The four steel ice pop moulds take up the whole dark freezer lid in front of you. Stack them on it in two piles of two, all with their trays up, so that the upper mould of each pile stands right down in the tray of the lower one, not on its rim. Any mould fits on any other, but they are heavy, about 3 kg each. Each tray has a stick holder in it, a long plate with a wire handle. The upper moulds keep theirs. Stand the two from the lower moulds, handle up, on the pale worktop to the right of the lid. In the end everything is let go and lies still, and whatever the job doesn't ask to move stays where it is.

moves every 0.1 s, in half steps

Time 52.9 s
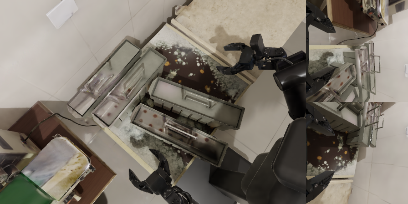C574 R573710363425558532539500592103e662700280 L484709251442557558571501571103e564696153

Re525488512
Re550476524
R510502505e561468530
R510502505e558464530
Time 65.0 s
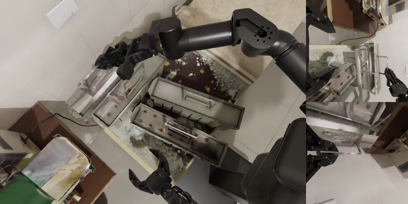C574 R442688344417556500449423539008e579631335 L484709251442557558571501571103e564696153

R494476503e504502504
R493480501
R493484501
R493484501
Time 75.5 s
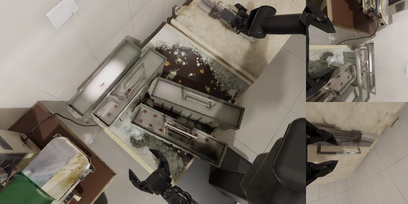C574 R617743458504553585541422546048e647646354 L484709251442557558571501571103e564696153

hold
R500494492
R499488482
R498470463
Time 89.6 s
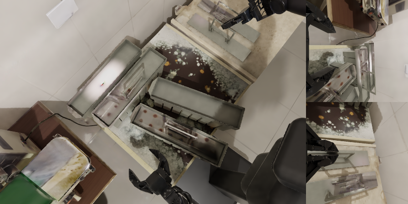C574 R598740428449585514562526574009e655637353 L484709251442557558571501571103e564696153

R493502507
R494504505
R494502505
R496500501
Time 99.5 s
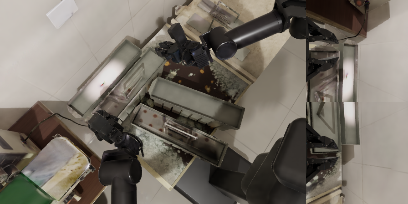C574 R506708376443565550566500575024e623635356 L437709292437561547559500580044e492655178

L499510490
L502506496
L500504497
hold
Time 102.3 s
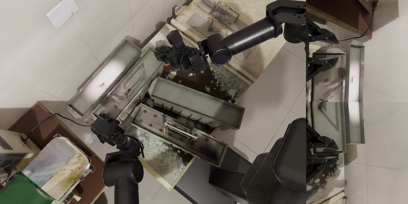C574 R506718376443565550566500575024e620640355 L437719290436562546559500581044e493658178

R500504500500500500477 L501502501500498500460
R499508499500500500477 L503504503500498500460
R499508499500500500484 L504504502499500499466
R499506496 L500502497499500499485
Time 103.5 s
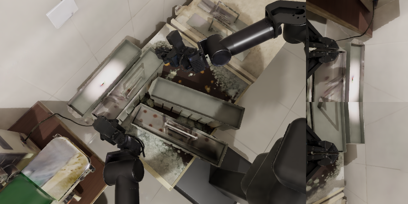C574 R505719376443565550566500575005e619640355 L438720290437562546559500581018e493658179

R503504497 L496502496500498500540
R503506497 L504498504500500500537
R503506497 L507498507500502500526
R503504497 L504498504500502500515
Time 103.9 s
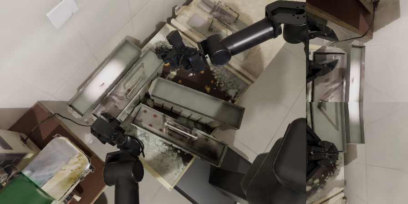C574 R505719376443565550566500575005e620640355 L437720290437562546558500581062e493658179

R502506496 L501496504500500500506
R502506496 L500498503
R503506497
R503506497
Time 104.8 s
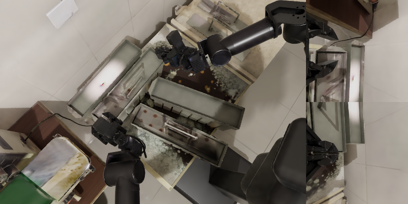C574 R505719376443565550566500575005e620640355 L440717289437563545558500581065e493657177

R502506496 L516460482498502507500
R503506497 L515470481497506511500
R503506497 L515486475491508517500
R502506496 L512496469485510522500
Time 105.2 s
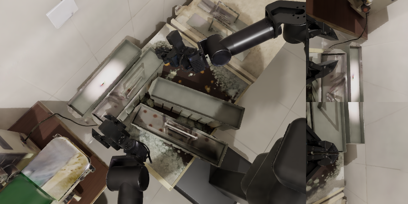C574 R505719376443565550566500575005e620640355 L443711285433558545561510578065e493654172

R502506496 L517502468481512526500
R503504497 L515502464481512529500
R502504496 L518504464481514529500
R502504496499498499496 L518506461481512529500
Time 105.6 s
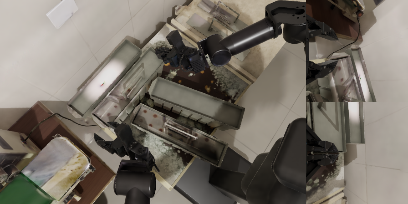C574 R505719376443565550566500575005e620640355 L445711278425549545563534570065e494653168

R500504494499494499496 L521506461481512529500
R500504494499492499496 L522508463479514528500
R499502493499492499497 L517508465479514528500
R499502493499492499497 L514508468481512529500
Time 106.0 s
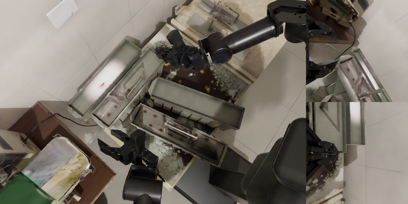C574 R505719376441565548563500578003e620640355 L448711272420538546559556557065e495652164

R495502489 L512512475481512529500
R492502486 L510518482479514528500
R487502477 L505520487481514529500
R481502471 L502522490481512529500
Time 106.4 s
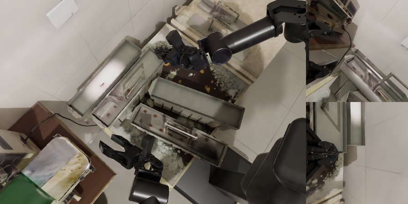C574 R504719375441565548563499578003e620639355 L449713268417525549549576543065e496654163

R476502465 L500526494479512528500
R474502461 L500524500479514528500
R476502462 L500526500479514528500
R477500464 L499524501481512529500
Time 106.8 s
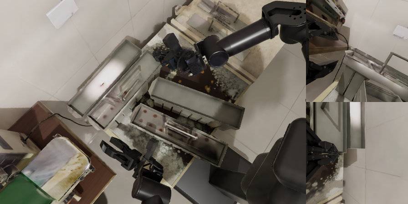C574 R502719373442565549564499577003e616640355 L448716268417515554534590527065e496656165

R478500465496494501498 L499524501481512529500
R479500463496492501498 L499524501481514529500
R480500461496492501498 L497522500481512526500
R480500461496492501498 L497520500484510521500
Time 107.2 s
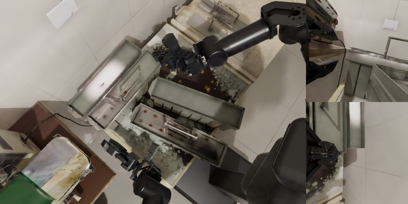C574 R501719373443565550564498577004e616640355 L447720268420506560516598512065e496658168

R480500461494492503498 L500514503488510517500
R480500461494492503498 L499514501488508517500
R480500461494492503498 L497512500490508518500
R480500461494492503498 L499510501490506515500
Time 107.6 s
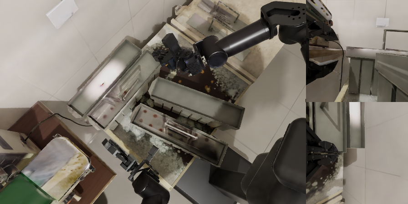C574 R501719373443565550564498577004e616640354 L447722268423501564504600504065e495659170

R480500461494492503498 L500510500491504511500
R480500461494492503498 L503506503496504507500
R480500461494492503498 L500504500
R480500461494492503498
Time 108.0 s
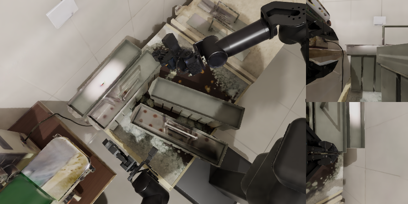C574 R501719373443565550564498577004e616640354 L447723268424500566500600501065e495660171

R480500461494492503498
R480500461494492503498
R480500461494492503498
R480500461494492503498
R480500461494492503498
R480500461494492503498
R477504455494488503498
R475506450491482503498
R474506443491484503498
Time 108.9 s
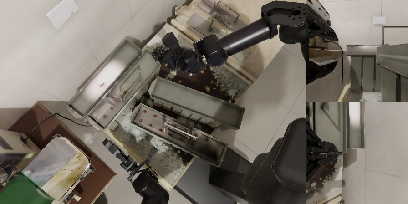C574 R501719373442565548563499578003e616640355 L447723268425500566500600501065e495660171

R472504435491488503498
R500500500500500500498
R500500500
R499500496
R500500494
R499500493
R497500494
R499500496499498501516 L498500504500502503500
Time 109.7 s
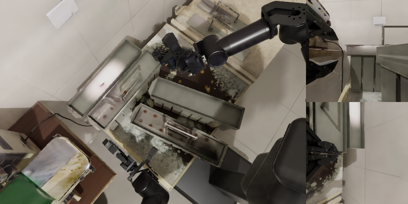C574 R501719373442565549563499578004e616640355 L447723269425499566500600501065e495660172

R499500496499498501516 L497500508
R499500496497502500514 L492500518500504500500
R500498500497504500506 L492498527
L491498520500504500500
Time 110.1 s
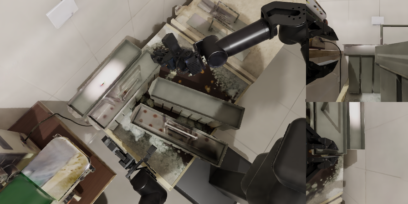C574 R501719372442566548563500577018e616640354 L446723272427499568499600501065e495660173

R501500501 L494498517
R500500500499504501500 L491498514499502501500
L495500515
L495500513500502500500
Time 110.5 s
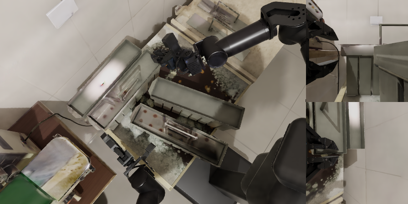C574 R501719372442565548564500577018e616641354 L444723275428499569499600500065e494660175

L495500510
R499500499499502499500 L496498507500502500500
L497500508
L497500508500502500500
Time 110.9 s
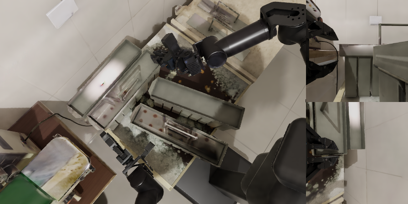C574 R501719372443566548565501576018e615641354 L444723277429499570499600501065e494660176

L497500506
hold
hold
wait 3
L497502506
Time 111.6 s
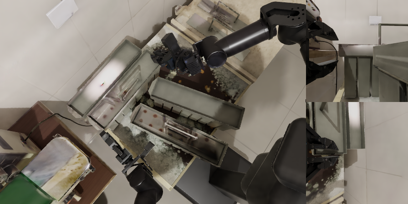C574 R501719372443566548565500576018e615641354 L443723278429499571499600501065e494660176

L494500508
L496500507
L493498507
L491498508
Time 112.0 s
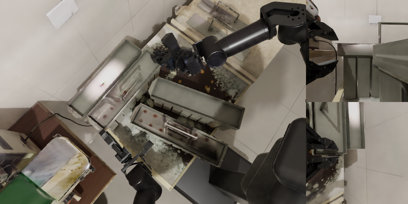C574 R501719372443566548565500576018e615641354 L442723279429499571499600500065e494660178

L490498510
L490498510
L490498510
L490498510
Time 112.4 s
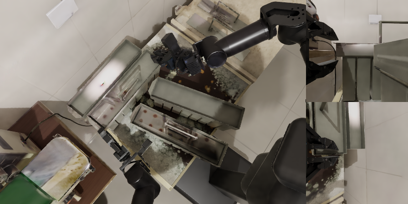C574 R501719372443566548565500576018e615641354 L441723281429499571499600500065e493660179

L488498511
L488498511
L491498508
L493498507
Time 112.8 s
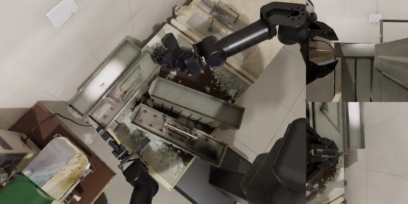C574 R501719372443566548565500576018e615641354 L439723283429499571499600500065e493660181

L491500508
L490498510
L488498511
L488498511
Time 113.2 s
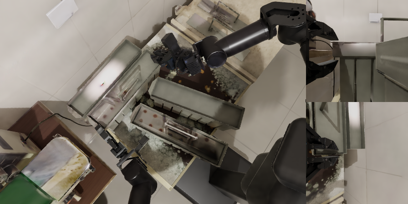C574 R501719372443566548565500576018e615641354 L437723284429499571499600500065e493661182

L490498510
L490498510
L488498511
L488498511
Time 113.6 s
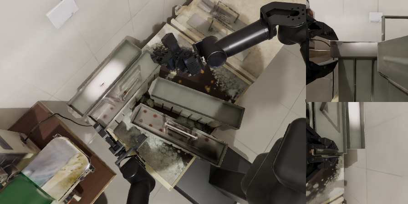C574 R501719372443566548565500576018e615641354 L435723286429499571499600500065e493661184

L490498510
L490498510
L490498510
L490498512
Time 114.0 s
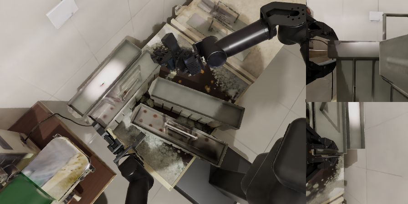C574 R501719372443566548565500576018e615641354 L434723288429499571499600500065e493661186

L490498512
L490498510
L490498510
L488498511
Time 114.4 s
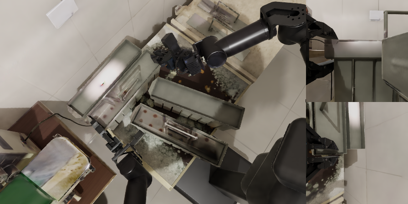C574 R501719372443566548565500576018e615641354 L432723290429499571499600500065e493661188

L491498508
L496498501
hold
hold
hold
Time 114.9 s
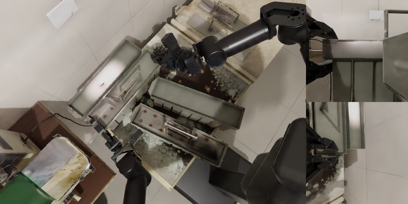C574 R501719372443566548565500576018e615641354 L431723291429499571499600500065e493662189

R501500504500502500482 L499498499500500500460
R503500509500504500482 L499496501500500500460
R501500507500502500489 L497496500500500500460
L500498500501500501460
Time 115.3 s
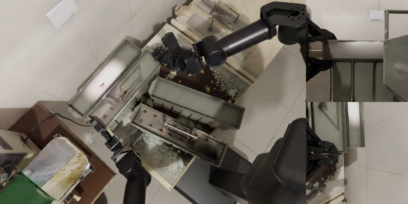C574 R501719373444566550566500575005e615641354 L431723291429499571499600500042e493661188

L500498500501500501460
L500498500501500501460
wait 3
L500496500
R497498500 L500494500
R494492500500500503497 L499490501
R493488501 L497484503503500503490
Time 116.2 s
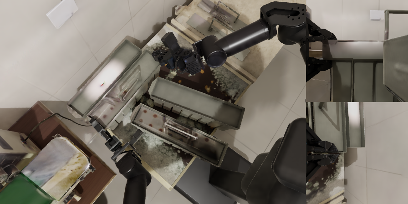C574 R501719373444566549566500575005e615641354 L431723291429499571500600500042e493661188

R491482503500500506497 L496476504505500506490
R489476502501500507497 L494468505507500507490
R486468502501500507497 L494460505507500507490
R486462502503500506497 L494452505507500507490
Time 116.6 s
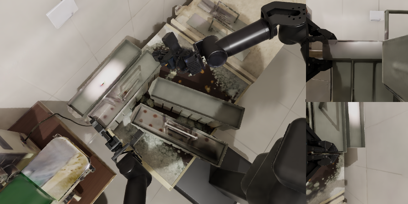C574 R502719373444567549566500575005e616640355 L432723290429499571499600501042e493661188

R484454501504500507497 L491446503507500507490
R482448501503500509497 L491442503507500507490
R480448505503500509497 L493444504507500507490
R481450506503500509497 L494448505507500507490
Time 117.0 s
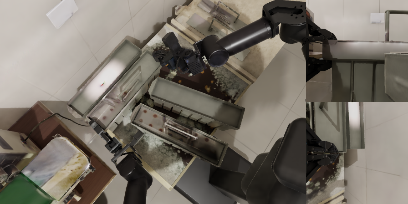C574 R502717371443567548565500576004e616639355 L432719289429498570498600501042e492659186

R483456508503502509497 L494454508505500506490
R481460509503502509497 L495458510505500506490
R481462509503502509497 L494462511507502504490
R481462509503502509497 L493464512507502504490
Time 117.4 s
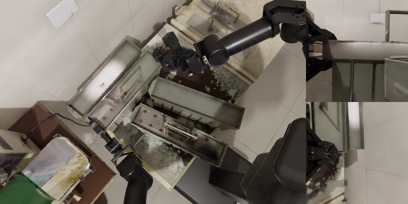C574 R502716371444567548565500576004e617639355 L432718288428499570499600501042e492658185

R481462512503502509497 L493464512507502507490
R481462512504502510497 L493464512507502507490
R484468509504500507497 L497470511505500506490
R491480508 L501482510
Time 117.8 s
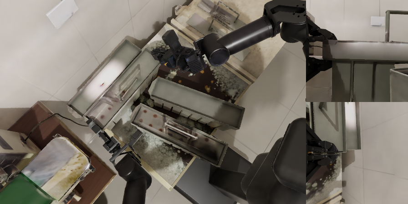C574 R500712372442565549565501576004e617638355 L430714289428495569496600503042e492658185

R496490504 L504492507
R496494501 L504498504
R496496501 L503498503
R497496500 L503498503
L503498503
L503498503
R499496499 L503496503
R499494499 L504494502
R499486499 L503490500500502497490
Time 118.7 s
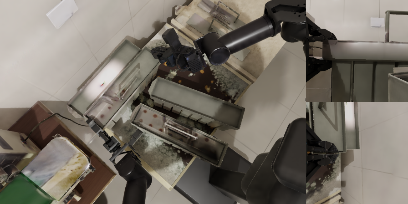C574 R500711373442564550565501576005e617638355 L431713289428495570496600504042e492657185

R499482496499500499497 L501486499
R497474494 L503480497499500496490
R499470493499498496497 L503476497
R499462493497498494497 L502468496499500496490
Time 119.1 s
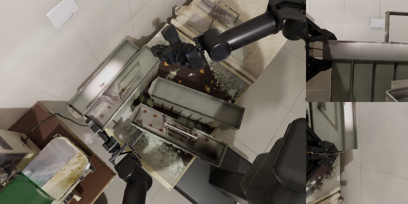C574 R500705373443566549566500575005e617635355 L431709289428497570498600503042e491654182

R497456491 L500464494499500496490
R495448491497498497497 L500452494499498496490
R496444493 L500448494
R496442493500498497497 L499444496
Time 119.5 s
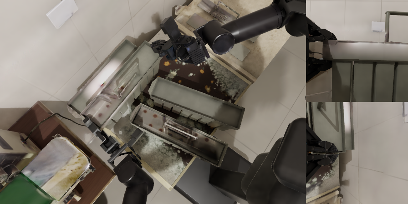C574 R500695372445568549566499576005e617629355 L431700288428499569501600502042e490649177

R496440493 L497442497
R497442494 L499440499
R497442494 L497438500
R497442494 L497440500
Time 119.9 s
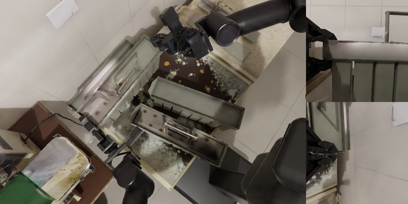C574 R500684372445568549565498576005e618624355 L431689288428500569501600502042e490643174

R497442494 L497438500
R496444493 L496438498
R496444496 L496438498
R493448498 L493442501
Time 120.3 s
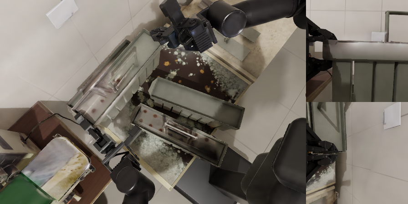C574 R499673372445568548565499576005e618620355 L431679288428500569502600502042e490639171

R492452500 L491444505
R487460504 L488452508
R486468505 L486458508
R481476506 L481466512
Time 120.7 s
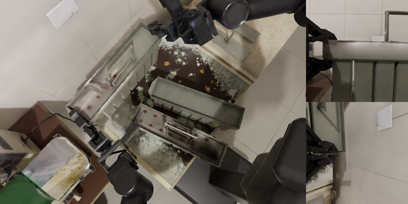C574 R497665373445568549565499576004e616616354 L429671289428500569501600502042e490636170

R478480509 L478470515
R475486515 L474476519
R474490516 L471480522
R468498522 L467488526
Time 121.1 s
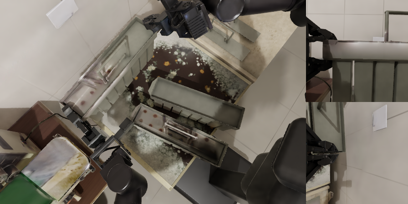C574 R492662377445568548565499576004e612614352 L424668293428499569501600502042e489635173

R465502524 L462492530
R462510527 L459498533
R462518527 L459506533
R477518516 L475506520
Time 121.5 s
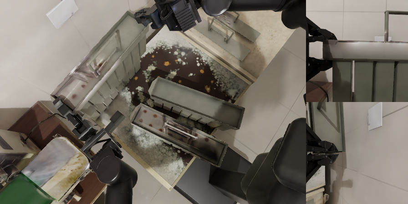C574 R484661383444567549565499576005e604614350 L416668298428498569500600502042e488635180

R481518512 L480506519
R480518514 L477506519
R480516511 L480504516
R486516508 L483504514
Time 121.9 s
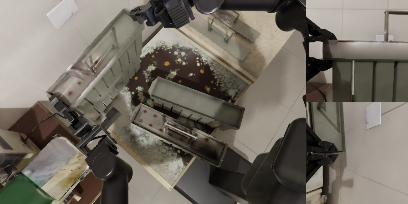C574 R480662386444567549565499576005e599614347 L412668301428499569500600502042e487636183

R488516508 L485504514
R490516507 L487504512
R493514504 L490502510
R493514501 L491502508
